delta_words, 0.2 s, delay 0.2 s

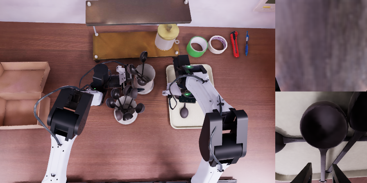R 277 819 231, 40 91 -3, 15 -3 99, 26. L 58 815 300, 99 6 9, 9 0 -100, 84. Camera 864, 5 96 29, 100 -5 0

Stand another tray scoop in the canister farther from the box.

R right 1 down 19 tipnear 2 close 1 L close 14
